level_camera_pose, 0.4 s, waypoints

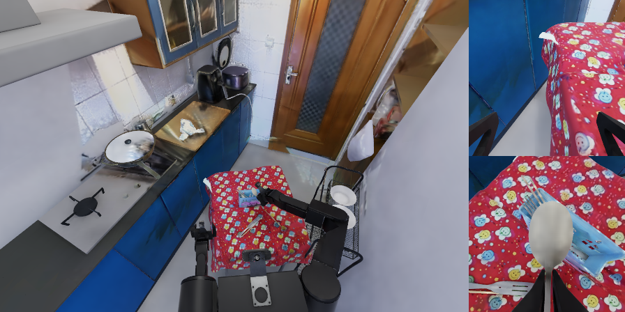R 138 1068 681, -43 77 47, 71 -3 70, 7. L -199 1156 541, -8 39 92, 100 0 9, 99. Camera 1253, -1 71 70, 100 1 0
R534767420457577547571497570007 L450789385492539592600500509099

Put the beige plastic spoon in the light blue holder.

R522758434438551560565491575000 L450788386492539592600500509099
